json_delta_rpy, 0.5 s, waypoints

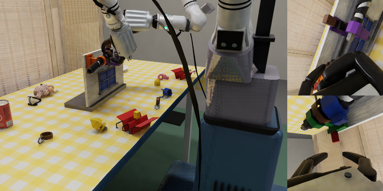R 462 -123 265, 74 -43 -51, 59 78 20, 30, tips -7 74 133, -6 126 140, -14 89 85, -32 88 81, -51 93 79. L 423 93 205, 82 -12 -56, -56 -36 -75, 34, tips 13 68 134, 15 124 141, 20 86 84, 37 87 77, 55 94 72. Camera -49 878 391, 36 -86 -35, -92 -39 0

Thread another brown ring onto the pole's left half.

{"right": {"position": {"x": 0.1, "y": 0.2, "z": -0.1}, "grip": 0.31, "thumb": {"thumb_x": 0.0, "thumb_y": 0.5, "thumb_z": -0.1}, "index": {"index_x": 0.0, "index_y": -0.6, "index_z": -0.2}, "middle": {"middle_x": 0.0, "middle_y": 0.0, "middle_z": -0.1}, "little": {"little_x": 0.0, "little_y": 0.0, "little_z": -0.1}}, "left": {"position": {"x": -0.8, "y": 9.9, "z": -1.8}, "rotation": {"roll": 0.6, "pitch": 0.2, "yaw": 0.2}, "grip": 0.00, "thumb": {"thumb_x": 0.0, "thumb_y": -0.2, "thumb_z": 0.0}, "little": {"little_x": 0.0, "little_y": 0.0, "little_z": 0.1}}}
